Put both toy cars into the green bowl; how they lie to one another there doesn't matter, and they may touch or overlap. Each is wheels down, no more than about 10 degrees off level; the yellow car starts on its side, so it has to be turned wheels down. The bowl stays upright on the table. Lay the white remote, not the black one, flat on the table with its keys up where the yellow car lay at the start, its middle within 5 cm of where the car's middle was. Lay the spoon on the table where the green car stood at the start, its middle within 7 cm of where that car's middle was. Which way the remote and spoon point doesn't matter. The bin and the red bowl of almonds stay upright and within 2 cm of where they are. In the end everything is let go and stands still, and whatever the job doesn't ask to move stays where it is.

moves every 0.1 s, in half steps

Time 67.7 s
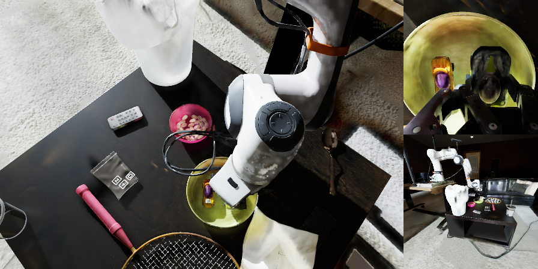C564 R521668290493600500600507496053e541511359

R498508497
R498506497
R498506497
R498506497
R498506497
R498506497
R498506497
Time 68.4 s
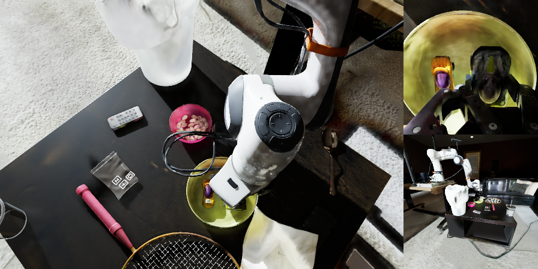C564 R521668290493600500600507496053e541512359

R499506498
R499504498
hold
hold
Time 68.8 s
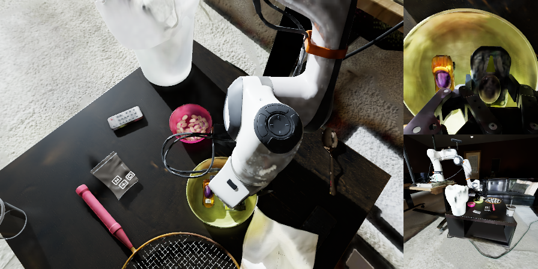C564 R521669290493600500600507497053e542513360

hold
hold
R504500502502500499514
R504502502502500499510
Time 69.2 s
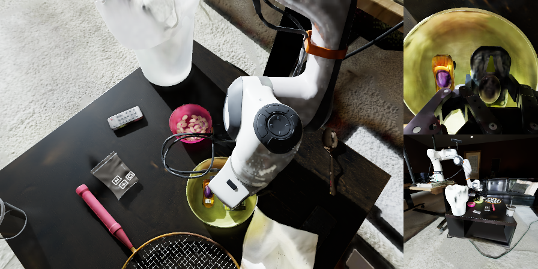C564 R521669290493600500600507497055e542513360

R504502502502500499510
R501502502502502499505
R501502502
hold
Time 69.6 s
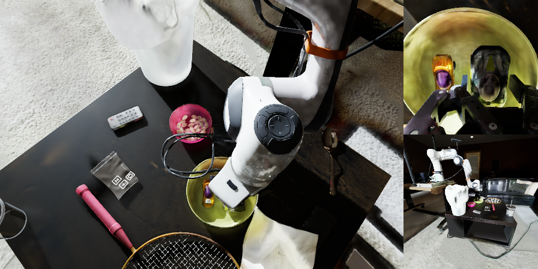C564 R521669290493600500600507497062e542513359

hold
R504502502
hold
hold
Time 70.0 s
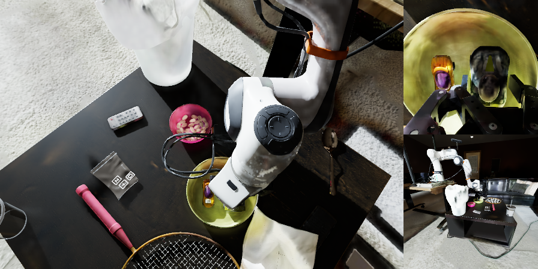C564 R521669290493600501600507497062e542512359

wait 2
R500492500
R500482500
R500460500
R501436502
R524398509503500498483
R548366523507500496483
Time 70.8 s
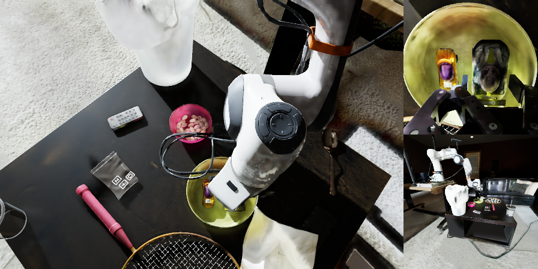C564 R521664288493600500600507497055e542508359

R575370537511502496484
R589384550513504495500
R597406559514506496500
R576434555511506498500
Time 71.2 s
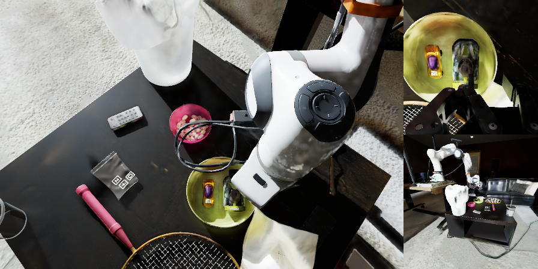C564 R532650289495600504600505498046e543493356

R577454557511506498500
R579466556509506499500
R585470554509506499500
R568472546507506500500
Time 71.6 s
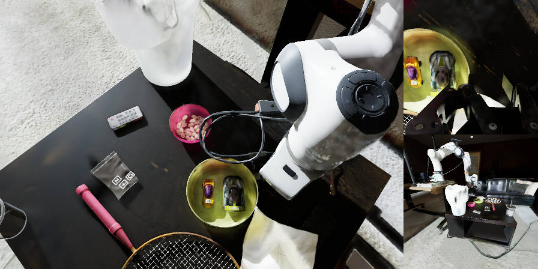C564 R544648295497600508600503498046e547487354

R569472543507506500500
R571472542505506501500
R580472546507506500500
R565474540505506501500e521460497
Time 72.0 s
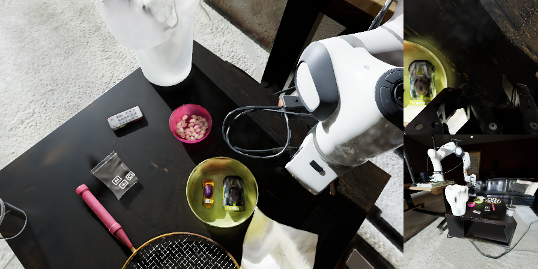C564 R556648298498599512600502497046e552485352

R569472538505506501500
R572472539504506500500
R579472544507504500500
R560472539505504501500
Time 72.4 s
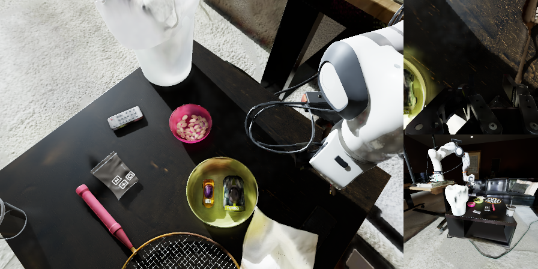C564 R567648302500599514600500496046e556484351

R564472539505504501500
R567472539505504501500
R564472539505504501500
R563472540506504503500
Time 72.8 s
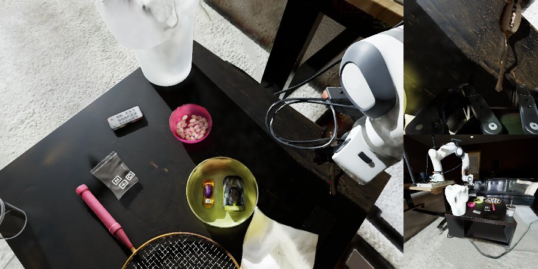C564 R578648305502599517600499495046e560483350

R554472538506504503500
R545472534505504504500
R533472529
R525472527
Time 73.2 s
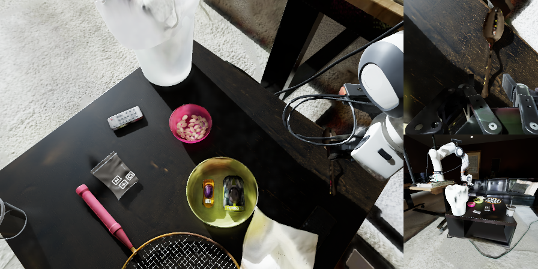C564 R586648307502598519600499495046e563482348

R520474526502504503500
R518474522
R517474520
R515474521503504501500
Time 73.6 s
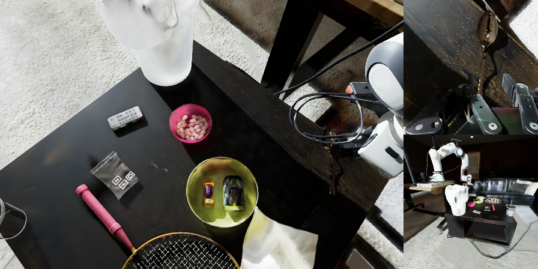C564 R589648309502598520600499496046e565482348

R515474521
R515474521
R512474521501506502500
R507474519502506503500
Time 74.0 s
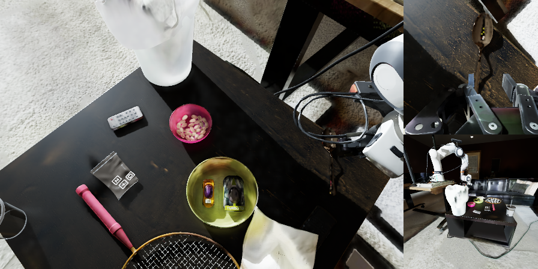C564 R591648309502598520600499496046e565482348

R504474519502506503500
R500474516
R500474516
R499474514
R499474514
R499474514
R499474514
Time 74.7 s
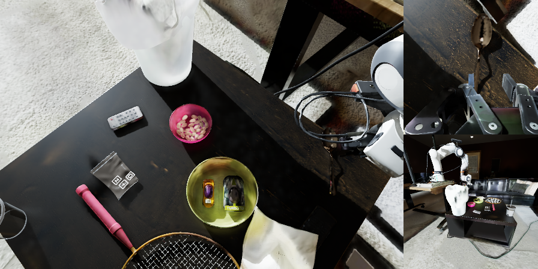C564 R591648310502598521600499495046e566482348

R499474514
R499476514
R498482513
R498488508
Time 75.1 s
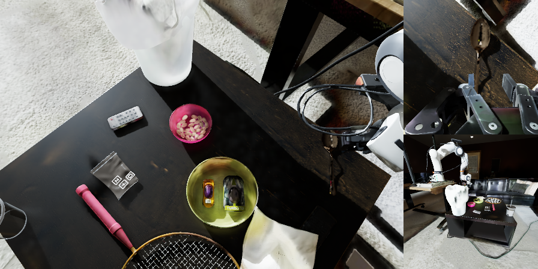C564 R592644311502598521600500493046e566479348

R498498504
hold
R499506498
R498508497
R498508497
R497508495
R497508495
R497508495
R497508495
R497508495
R496516498497500499500
R496526500496502500500
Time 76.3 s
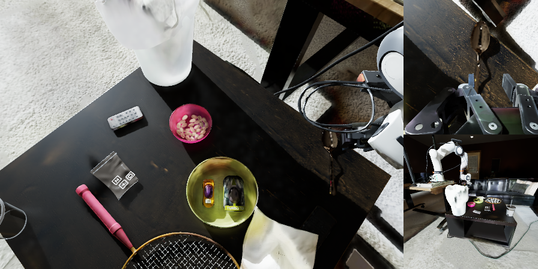C564 R591644312501598522600500492046e566478348

R494552506491506501500
R494576510487510501500
R499596514486512499500
R503602517487510498500
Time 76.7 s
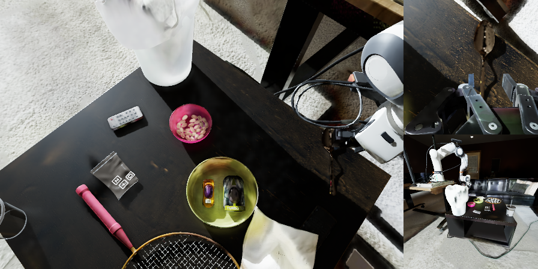C564 R590650315501598518599501487046e568482347

R504586507490506499500
R502576496492502498500
R502566487493500500500
R501554486493500500500
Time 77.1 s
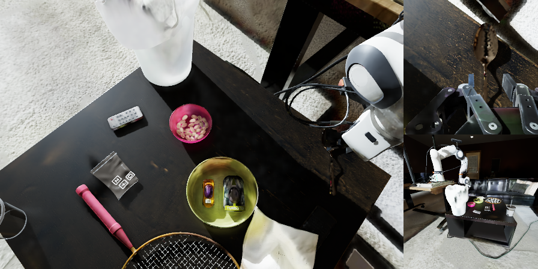C564 R590659317502599517599501484046e570489346

R502552487493498500500
R501548490493498500500
R502546492495498499500
R502542492
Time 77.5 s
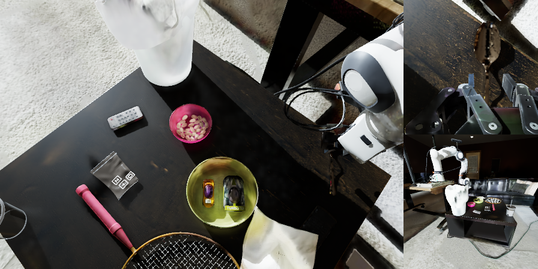C564 R590662317502599516599501484046e571493346

R501540490
R501542490495498499500
R502540492495498499500
R502538492495498499500
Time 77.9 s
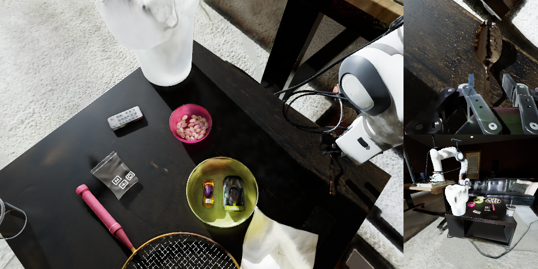C564 R590665317502599516599501484046e571495345

R502536492495498499500
R502530492495498499500
R502526492495498499500
R502524492495498499500
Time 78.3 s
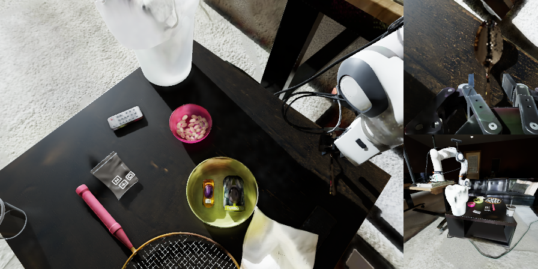C564 R590666317502599516599501484046e571497345

R502524492495498499500
R502522492495498499500
R500522493
R501518495
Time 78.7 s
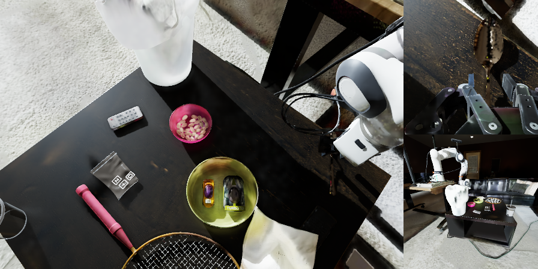C564 R590667317502599516599500484046e571498345

R500516493
R501514495
R501514495
R500514496
R500514496
R500514496
R502514496
R502514496
R501512497
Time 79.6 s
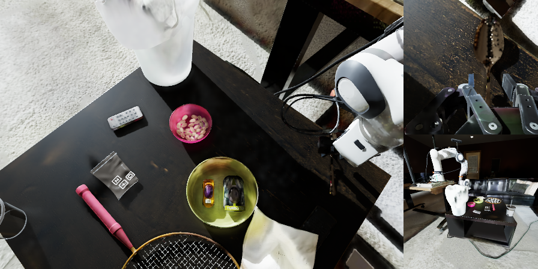C564 R590668317502599515599500484046e571498345

R501510497
R500510496
R500508496
R501508497
R501508497
R501508497
R501508497
R501508497
R501508497
R501508497
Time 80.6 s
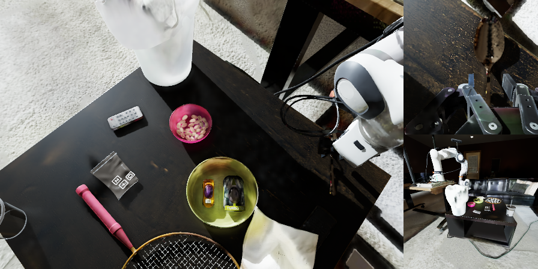C564 R590668316502599514599500485046e571499345

R500508500
R500504500
hold
hold
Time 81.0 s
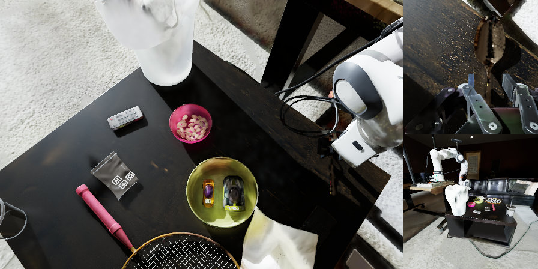C564 R590669316502599514599500485046e571500346

hold
hold
R500500500500500500460
R500502500500500500460
R500502500500500500460
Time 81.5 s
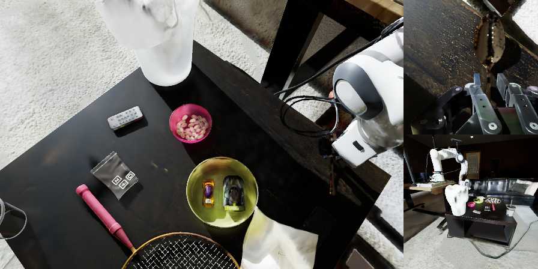C564 R590669316502599514599500485022e571500346

R500502500500500500471
R500502500500500500486
R500502500500500500494
R500502500500500500494
R500492500500500500494
R500482500
R497454502
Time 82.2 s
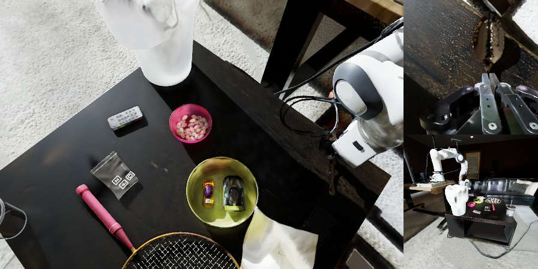C564 R590669316502599514599500485007e571499346

R494426501
R463390508
R434360518
R411368529
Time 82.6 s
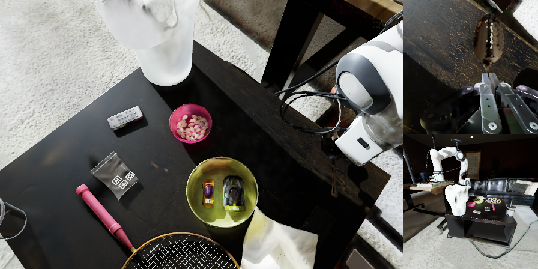C564 R586660313501599512599500484007e569492346

R398386539504502500494
R397412546505500497494
R424438544507498496494
R429456541507498496494
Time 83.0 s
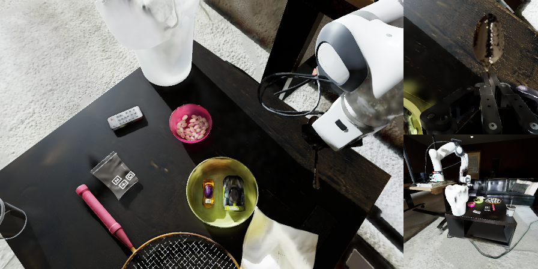C564 R571650316501599511598501482007e559481350

R427466538505496497494
R420470533505496497494
R432470531505496497494
R425470530505496497494
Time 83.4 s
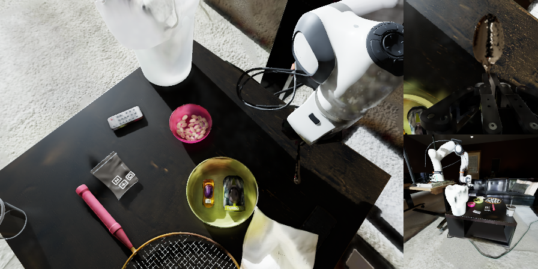C564 R560650319502599512598500481007e552480353

R419470529505496497494
R411472529505496497494
R427472522505496497494
R423474519503496498494
